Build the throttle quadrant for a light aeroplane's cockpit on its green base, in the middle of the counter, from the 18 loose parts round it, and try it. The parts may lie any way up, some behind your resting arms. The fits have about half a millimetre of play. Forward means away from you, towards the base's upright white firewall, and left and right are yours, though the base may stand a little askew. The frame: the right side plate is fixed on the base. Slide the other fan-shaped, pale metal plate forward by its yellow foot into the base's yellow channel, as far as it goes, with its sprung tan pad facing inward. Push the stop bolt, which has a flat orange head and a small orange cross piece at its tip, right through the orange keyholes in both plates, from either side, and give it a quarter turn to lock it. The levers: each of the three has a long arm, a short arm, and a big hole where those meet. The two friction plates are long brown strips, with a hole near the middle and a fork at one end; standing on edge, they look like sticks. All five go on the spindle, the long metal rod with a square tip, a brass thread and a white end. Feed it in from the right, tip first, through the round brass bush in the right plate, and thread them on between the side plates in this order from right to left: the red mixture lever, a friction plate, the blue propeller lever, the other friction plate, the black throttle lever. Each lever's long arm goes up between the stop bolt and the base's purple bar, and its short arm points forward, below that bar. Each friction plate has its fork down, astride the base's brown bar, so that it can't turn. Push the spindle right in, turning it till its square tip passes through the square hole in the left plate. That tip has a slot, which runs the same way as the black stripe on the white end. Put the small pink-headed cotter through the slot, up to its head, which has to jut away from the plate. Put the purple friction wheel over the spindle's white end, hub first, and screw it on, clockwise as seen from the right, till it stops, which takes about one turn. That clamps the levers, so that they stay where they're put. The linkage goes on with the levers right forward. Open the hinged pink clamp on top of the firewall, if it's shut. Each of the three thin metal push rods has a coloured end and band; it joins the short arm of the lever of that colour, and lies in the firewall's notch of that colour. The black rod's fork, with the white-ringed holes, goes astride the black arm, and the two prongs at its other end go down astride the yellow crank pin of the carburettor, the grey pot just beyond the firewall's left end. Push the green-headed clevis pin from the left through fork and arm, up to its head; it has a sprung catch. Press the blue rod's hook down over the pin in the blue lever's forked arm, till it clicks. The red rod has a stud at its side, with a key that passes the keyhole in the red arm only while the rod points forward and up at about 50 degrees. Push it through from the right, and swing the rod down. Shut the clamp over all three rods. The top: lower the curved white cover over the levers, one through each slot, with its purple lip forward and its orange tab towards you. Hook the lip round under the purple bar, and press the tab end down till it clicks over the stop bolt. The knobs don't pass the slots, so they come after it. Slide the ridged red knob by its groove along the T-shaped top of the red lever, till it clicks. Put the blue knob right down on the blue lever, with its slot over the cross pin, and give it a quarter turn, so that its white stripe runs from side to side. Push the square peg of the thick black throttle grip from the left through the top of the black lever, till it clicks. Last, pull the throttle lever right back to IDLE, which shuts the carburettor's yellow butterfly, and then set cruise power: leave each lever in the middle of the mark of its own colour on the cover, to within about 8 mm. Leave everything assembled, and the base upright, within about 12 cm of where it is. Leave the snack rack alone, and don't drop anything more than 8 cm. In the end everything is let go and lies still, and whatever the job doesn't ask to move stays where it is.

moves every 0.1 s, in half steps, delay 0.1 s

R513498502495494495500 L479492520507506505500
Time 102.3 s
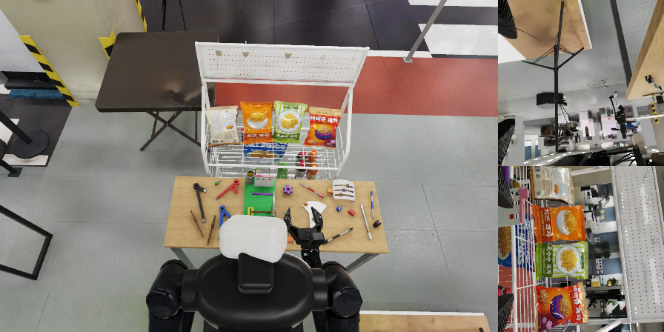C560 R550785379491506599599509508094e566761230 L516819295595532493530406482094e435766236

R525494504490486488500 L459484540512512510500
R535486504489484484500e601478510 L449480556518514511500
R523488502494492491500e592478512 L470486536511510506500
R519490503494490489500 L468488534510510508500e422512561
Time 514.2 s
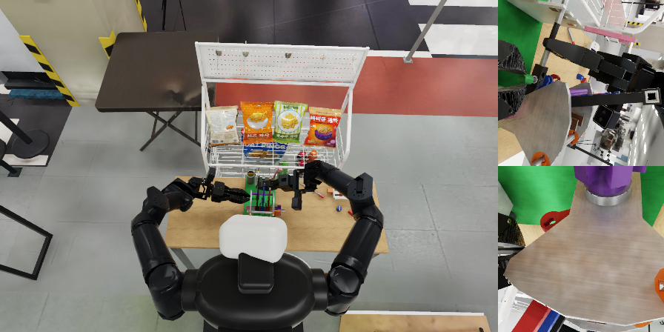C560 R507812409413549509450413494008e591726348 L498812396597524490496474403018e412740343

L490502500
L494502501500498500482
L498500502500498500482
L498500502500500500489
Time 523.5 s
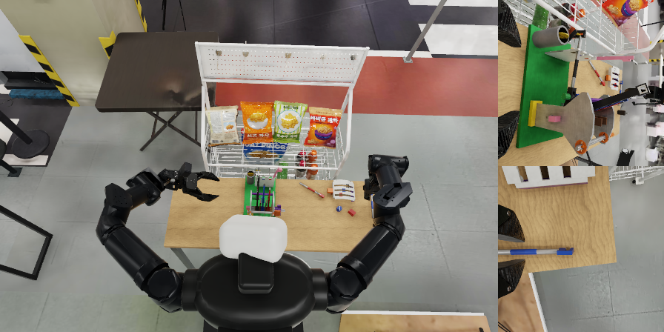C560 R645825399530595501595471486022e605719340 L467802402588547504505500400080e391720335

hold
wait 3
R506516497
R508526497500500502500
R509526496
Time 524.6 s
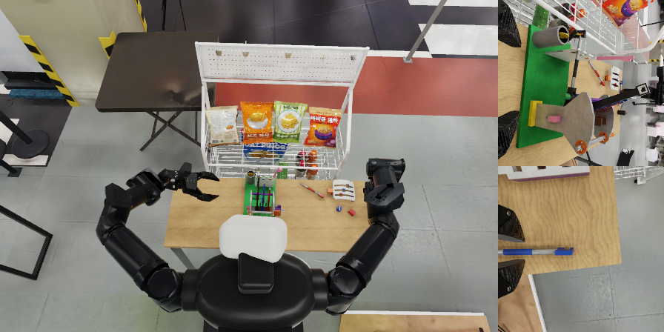C560 R647831398529596500595472486022e602723342 L467802402588547504505500400080e391720335

R508510499
R504510501
R504512501
R506510499
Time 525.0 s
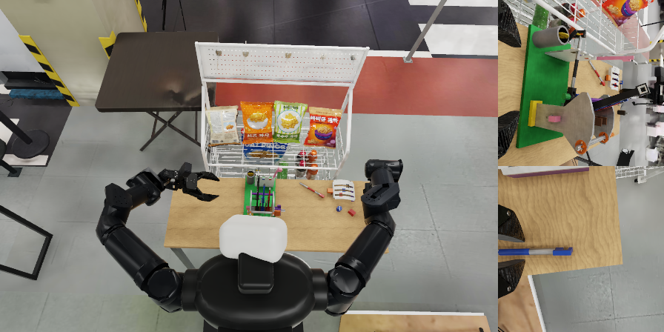C560 R648833398529596500595472486022e600725343 L467802402588547504505500400080e391720335

R504504499
hold
R502502500500498502478
R500502502500498502478
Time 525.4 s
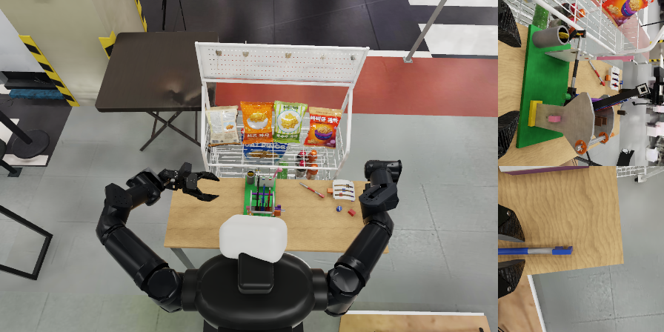C560 R648834398528596501595473486016e599726343 L467802402588547504505500400080e391720335

R504500499500500498485
R502500500500500498493
R498500500500500500493
R500500500500500500493
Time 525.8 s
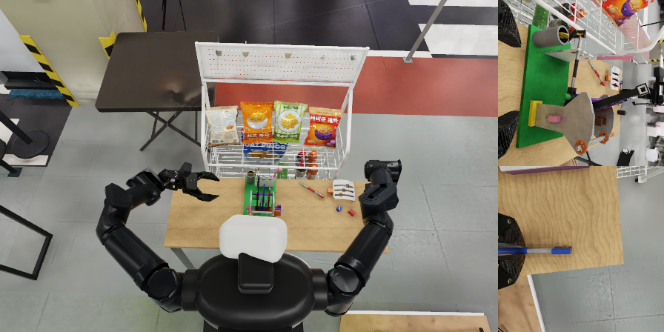C560 R648834398529596500595472486008e599726343 L467802402588547504505500400080e391720335

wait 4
R500468500
R498436500
R480416512502490500493
R456418516502478500493
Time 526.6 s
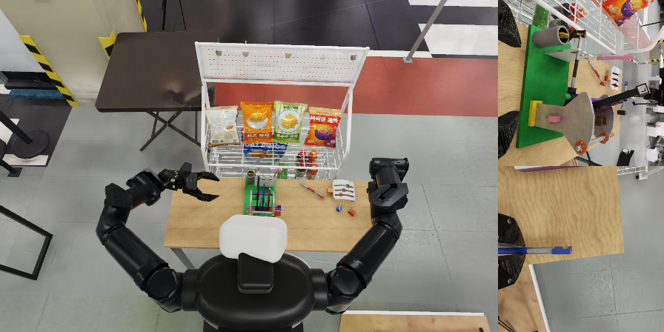C560 R649825397530595500594470487008e605720340 L467802402588547504505500400080e391720335

R435414520502468498493
R424410520501462494493
R418410521501460494493
R422410518501460494493
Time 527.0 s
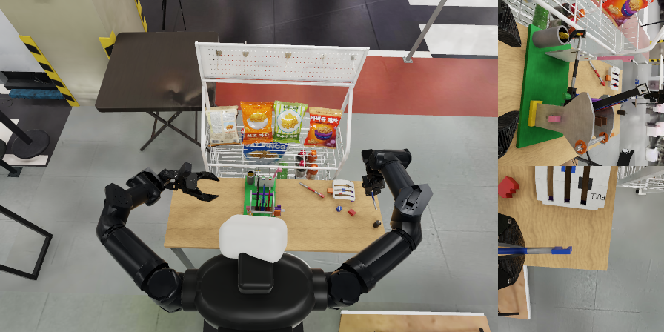C560 R638808399534594506594466508008e614708333 L467802402588547504505500400080e391720335

R424410518501460494493
R426408518501460492493e497438496
R428408517501462492493e490434500
R432410515498462490493
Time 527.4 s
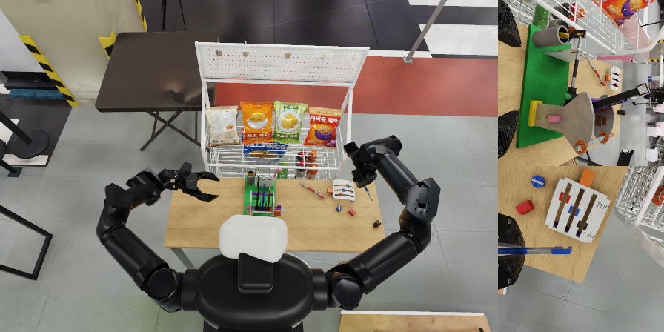C560 R623789402535592515586461534008e615698330 L467802402588547504505500400080e391720335

R435424512500462490493
R433434514501460492493
R437450512499460492493e485446497
R437462512501460492493e483440495
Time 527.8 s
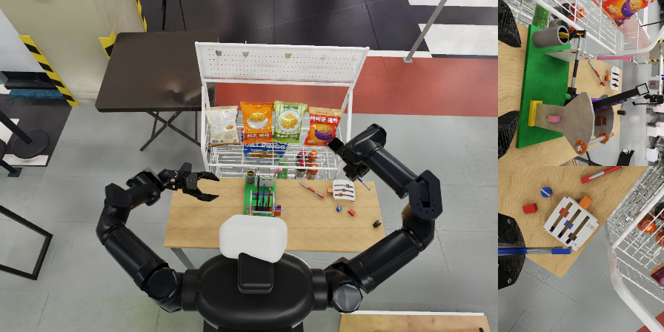C560 R610775404536590524571457556008e613690330 L467802402588547504505500400080e391720335

R452478507500462490493
R452492505498462490493
R450498505498460490493
R450500505499460492493e484458493
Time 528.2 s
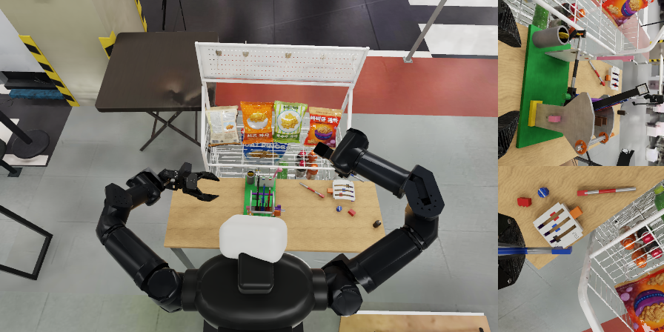C560 R600771407534588534549453573008e611681329 L467802402588547504505500400080e391720335

R450502503499462492493e482454493
R458498504498462490493
R454502502498462490493
R454502502498462490493
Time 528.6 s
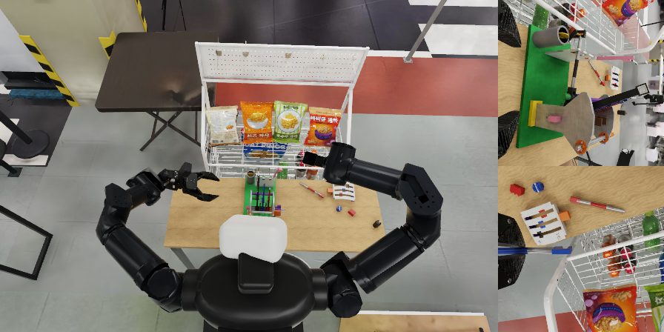C560 R590771408528586542524451584008e608674328 L467802402588547504505500400080e391720335

R452502503498462490493
R454500502499462492493
R454502502497462492493
R456502502498464490493
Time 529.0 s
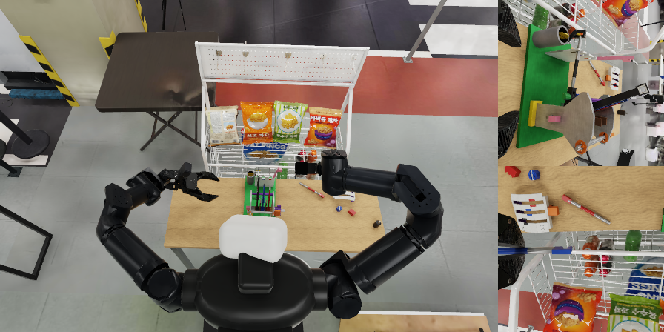C560 R580770410521585549496451587008e606670327 L467802402588547504505500400080e391720335

R456502502498464490493
R454502502496462491493
R456502504499462492493
R456502502499464492493
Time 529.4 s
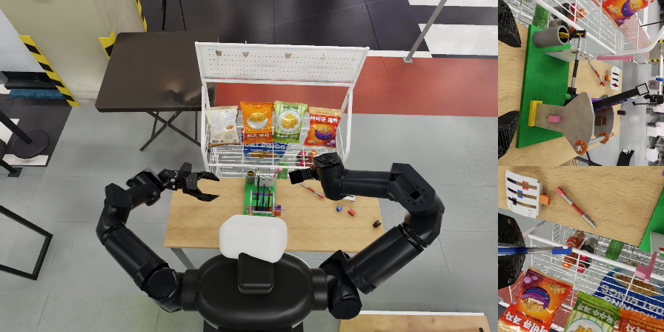C560 R570770412512584553469453583008e603666327 L467802402588547504505500400080e391720335

R457502500496464491493
R456500504498462490493
R457502508501464492493
R454504506499464492493
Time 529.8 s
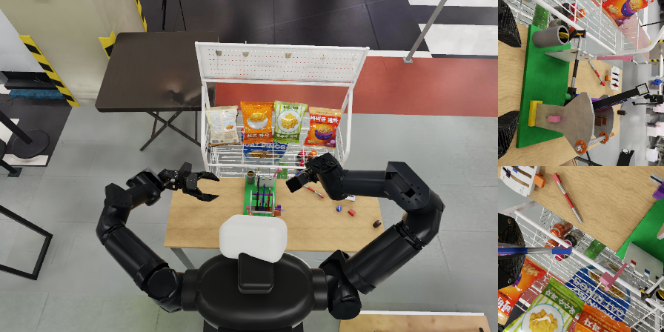C560 R560771412503584554444456571008e600662327 L467802402588547504505500400080e391720335

R449508507498464490493
R447510510498464490493
R439514509499464492493
R435514512499464492493
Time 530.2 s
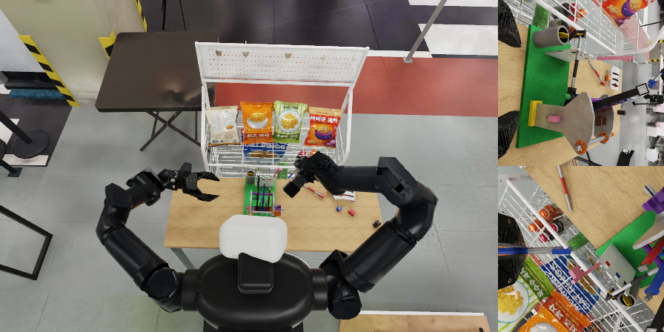C560 R548773415493585553422462550008e594661331 L467802402588547504505500400080e391720335

R431516511499464492493
R431516513501464492493
R431516511499462492493
R431516511499462492493e467518532
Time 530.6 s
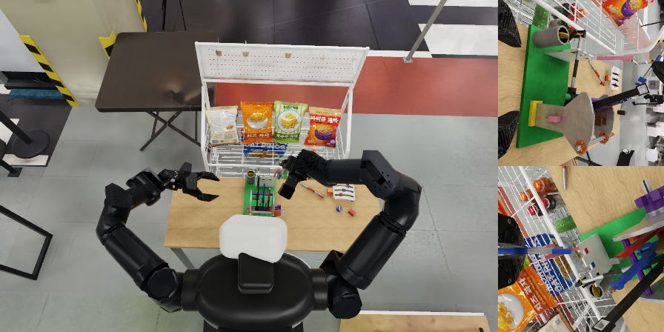C560 R533777416484586548409468527008e586662337 L467802402588547504505500400080e391720335

R432514515501464492493e465520533
R431518511499464492493
R439522509497468494493
R450526507495474495493
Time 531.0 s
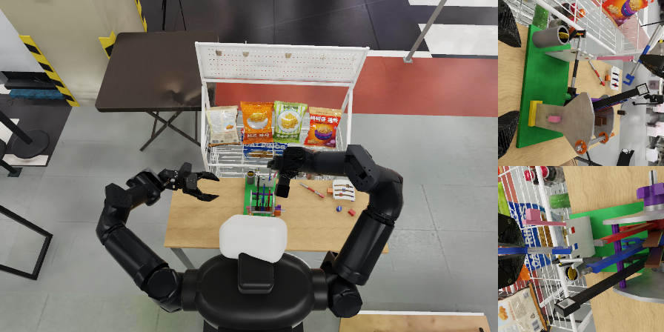C560 R521780418478588543404473505008e579665342 L467802402588547504505500400080e391720335

R467538496491484498493
R480548491488492500493e497544527
R491558485484496499493e507552527
R495558483484500501493
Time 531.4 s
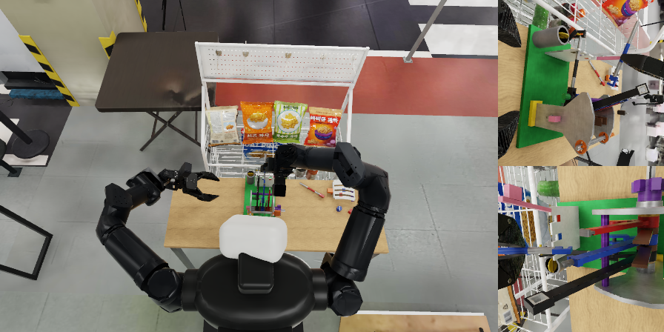C560 R515789417476591534403476496008e574672348 L467802402588547504505500400080e391720335

R496532491492500501493
R495528487490500502493
R497532484486500503493
R497536482486498501493e506538513
